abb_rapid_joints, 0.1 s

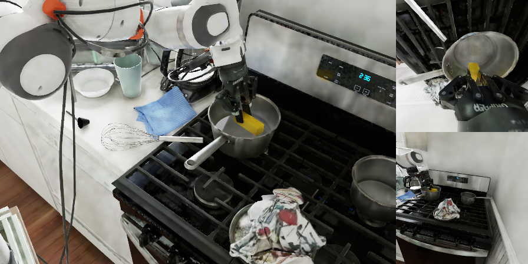R joints 7 25 0 -91 -26 115 100, 685 4 137, 6 -37 -93, 98 17 -1, 27. Camera 152 -604 839, 39 61 -69, 84 -54 0
MoveAbsJ [7.4,25.4,0.3,-91.3,-25.9,114.8,99.7], vmax, fine, tool0;
g_MoveTo 27.0;

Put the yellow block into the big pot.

MoveAbsJ [7.1,29.0,0.0,-93.1,-25.6,120.4,101.3], vmax, fine, tool0;
g_MoveTo 0.1;
